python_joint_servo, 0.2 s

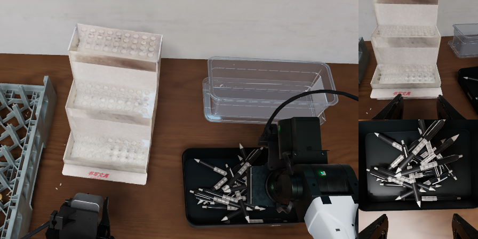R joints 2 75 61 -53 0 3, 300 -246 181, 39 1 -92, -2 -100 -2, 55. L joints -59 57 23 13 -44 -17, 257 62 214, 95 -20 -25, -20 -98 4, 29. Camera 2 -7 879, 53 -10 -84, -4 -100 9
right.servo_j([0.033, 1.309, 1.072, -0.924, -0.002, 0.046])
right.gripper.move(0.055)
left.servo_j([-1.032, 0.989, 0.401, 0.231, -0.766, -0.300])
left.gripper.move(0.029)

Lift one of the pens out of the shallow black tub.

right.servo_j([0.081, 1.590, 1.210, -0.907, 0.033, 0.454])
right.gripper.move(0.034)
left.servo_j([-1.073, 1.133, 0.392, 0.402, -0.771, -0.682])
left.gripper.move(0.028)
